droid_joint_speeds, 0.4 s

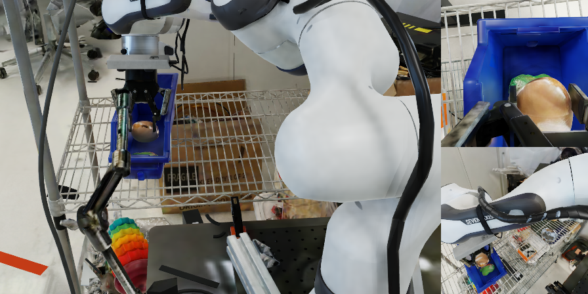R joints 7 72 42 -51 -29 95 39, 603 358 104, -37 2 -93, 4 100 0, 54. Camera -456 200 713, 85 -3 -53, -3 -100 0

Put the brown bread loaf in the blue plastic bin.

[0.00, 0.00, -0.01, 0.00, 0.01, 0.00, 0.00, 0.83]
